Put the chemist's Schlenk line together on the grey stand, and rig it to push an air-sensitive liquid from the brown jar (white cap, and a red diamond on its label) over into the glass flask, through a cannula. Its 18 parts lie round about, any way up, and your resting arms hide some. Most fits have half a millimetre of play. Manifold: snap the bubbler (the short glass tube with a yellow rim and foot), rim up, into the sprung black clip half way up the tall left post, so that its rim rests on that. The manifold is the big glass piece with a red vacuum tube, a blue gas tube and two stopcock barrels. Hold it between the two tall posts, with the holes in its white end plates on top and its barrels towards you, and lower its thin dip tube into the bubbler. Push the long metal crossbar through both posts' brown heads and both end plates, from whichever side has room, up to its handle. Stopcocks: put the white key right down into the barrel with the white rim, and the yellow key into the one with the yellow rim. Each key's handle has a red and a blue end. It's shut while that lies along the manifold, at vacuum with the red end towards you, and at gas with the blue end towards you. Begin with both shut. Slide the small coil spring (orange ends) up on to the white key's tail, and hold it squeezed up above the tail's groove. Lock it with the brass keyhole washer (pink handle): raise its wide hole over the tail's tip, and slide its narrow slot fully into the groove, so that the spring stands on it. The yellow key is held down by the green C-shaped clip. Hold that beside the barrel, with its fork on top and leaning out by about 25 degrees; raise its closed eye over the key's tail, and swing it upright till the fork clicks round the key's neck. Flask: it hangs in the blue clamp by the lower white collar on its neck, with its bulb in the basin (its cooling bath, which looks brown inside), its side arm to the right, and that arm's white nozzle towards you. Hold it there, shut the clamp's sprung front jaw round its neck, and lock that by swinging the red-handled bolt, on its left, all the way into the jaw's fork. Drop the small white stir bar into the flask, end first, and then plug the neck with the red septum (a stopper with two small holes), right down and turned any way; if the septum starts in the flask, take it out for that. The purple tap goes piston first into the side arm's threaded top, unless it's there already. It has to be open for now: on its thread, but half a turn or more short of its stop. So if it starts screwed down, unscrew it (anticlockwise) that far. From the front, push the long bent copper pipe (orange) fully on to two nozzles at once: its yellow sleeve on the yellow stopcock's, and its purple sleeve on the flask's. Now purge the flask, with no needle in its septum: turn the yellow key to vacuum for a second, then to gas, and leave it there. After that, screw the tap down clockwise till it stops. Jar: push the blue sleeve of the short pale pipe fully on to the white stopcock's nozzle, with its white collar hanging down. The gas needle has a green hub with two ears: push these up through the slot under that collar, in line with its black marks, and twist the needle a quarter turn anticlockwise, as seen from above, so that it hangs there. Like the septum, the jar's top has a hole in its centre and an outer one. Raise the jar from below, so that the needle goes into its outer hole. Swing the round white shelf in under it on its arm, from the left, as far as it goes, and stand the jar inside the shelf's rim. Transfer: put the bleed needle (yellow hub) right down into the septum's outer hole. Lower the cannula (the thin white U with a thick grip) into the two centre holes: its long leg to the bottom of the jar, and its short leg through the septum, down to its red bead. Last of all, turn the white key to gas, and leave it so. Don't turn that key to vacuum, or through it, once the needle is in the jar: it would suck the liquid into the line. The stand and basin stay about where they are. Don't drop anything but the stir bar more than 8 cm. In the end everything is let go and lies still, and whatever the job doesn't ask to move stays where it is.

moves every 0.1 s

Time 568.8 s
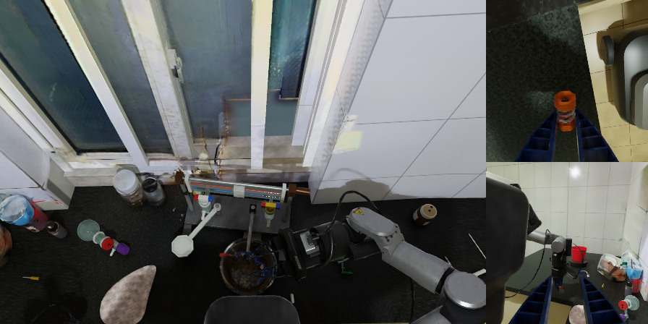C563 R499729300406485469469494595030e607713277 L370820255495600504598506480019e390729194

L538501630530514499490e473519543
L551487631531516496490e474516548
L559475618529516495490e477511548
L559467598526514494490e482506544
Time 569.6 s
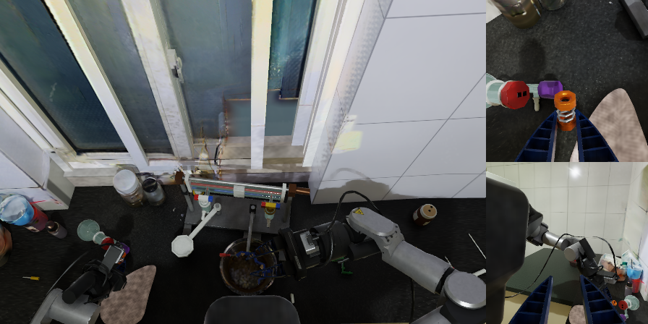C563 R499729300406485469469494595030e607713277 L399807322512580559590517459019e377735219

hold
hold
hold
L501500503501500500490e500502502
L504501511503499498490e501505505
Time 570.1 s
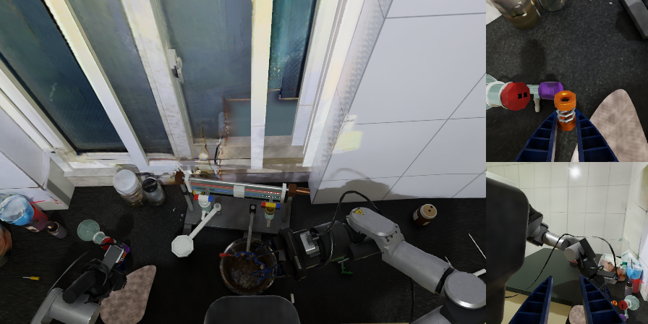C563 R499729300406485469469494595030e607713277 L399807322512580559589518459019e377735219

L510502521506498494490e501510510
L516503530509498492490e502514514
L522503537512498491490e503517519
L530502541513500489490e504518523
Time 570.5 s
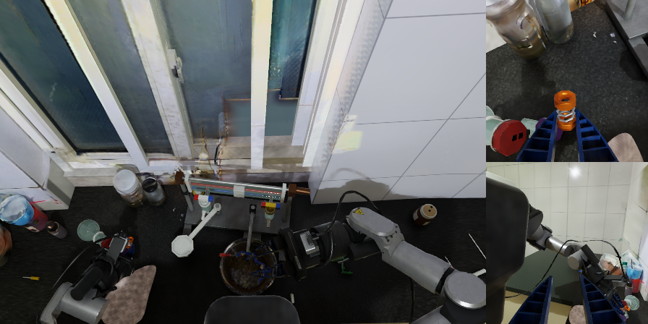C563 R499729300406485469469494595030e607713277 L406807337518568571592513464019e378741226

L538500542514502487490e506519528
L544498542514504487490e507519531
L552496537514507487490e509518534
L558493532514510487490e510515536
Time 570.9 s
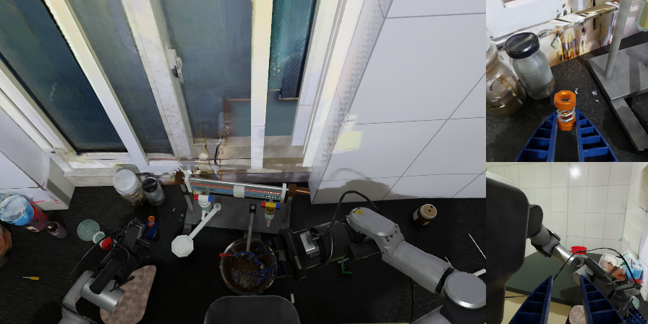C563 R499729300406485469469494595030e607713277 L424806354535545582591504459019e380748239

L563492524513513488490e511512538
L564490516512515489490e512509538
L564490507510517490490e512506537
L560491499509518491490e512504535
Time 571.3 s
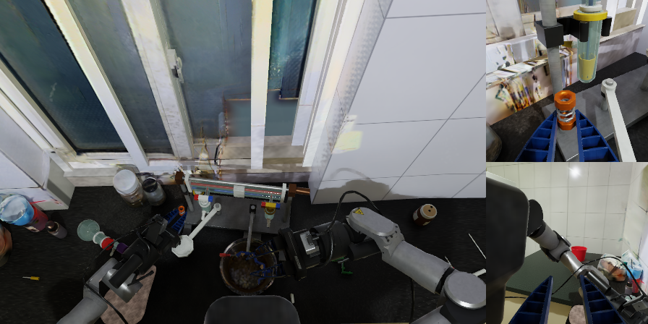C563 R499729300406485469469494595030e607713277 L446802360555526579582499443019e383752252

L554492493507519493490e512502531
L545495490505517495490e511500527
L535495489504514497490e509499522
L525498489503511498490e507498516
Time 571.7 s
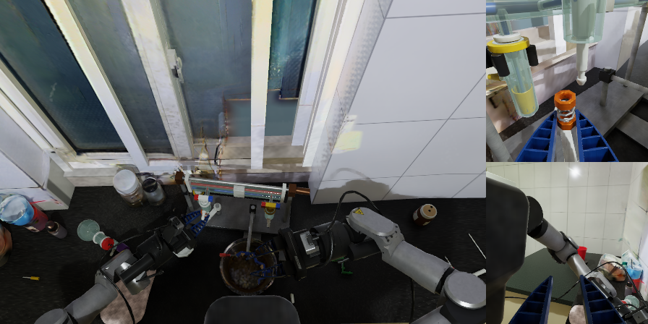C563 R499729300406485469469494595030e607713277 L465799357574515565566499425019e387752263

L515499493502507499490e504499510
L506500497e502500504
L502499500
hold
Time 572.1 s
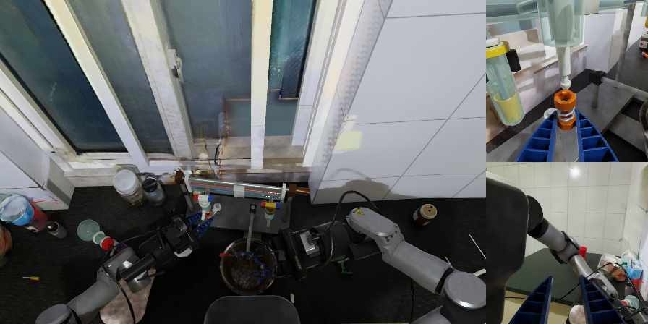C563 R499729300406485469469494595030e607713278 L469799356578513561561500421019e388751266

hold
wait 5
R498500502e499502501
R493502506499502500500e499508501
R487503512496506501500e499516499
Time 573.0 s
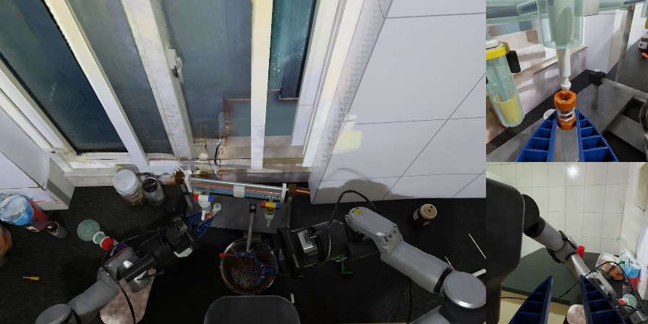C563 R497729301406486470471494595030e607714278 L469799356578513561561500421019e388752266

R484503518494509502500e499524496
R483503524492512503500e498530493
R485500533491516505500e497535488
R492499542489520506500e496539482
